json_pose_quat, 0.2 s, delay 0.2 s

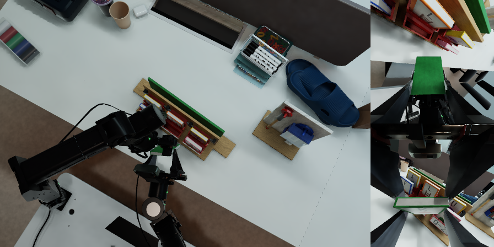R 312 36 151, 93 35 -4, 34 -86 38, 63. L 307 48 182, 5 -39 -92, 35 -86 38, 63. Camera 248 -73 1126, 17 10 -98, 48 -87 0
{"right": {"position": [0.312, 0.036, 0.151], "rotation": [0.011, 0.670, 0.266, 0.693], "gripper": 0.063}, "left": {"position": [0.307, 0.048, 0.182], "rotation": [0.201, 0.963, 0.178, -0.011], "gripper": 0.063}}

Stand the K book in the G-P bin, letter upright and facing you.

{"right": {"position": [0.311, 0.037, 0.152], "rotation": [0.008, 0.669, 0.268, 0.693], "gripper": 0.051}, "left": {"position": [0.305, 0.053, 0.191], "rotation": [0.199, 0.965, 0.173, -0.010], "gripper": 0.083}}
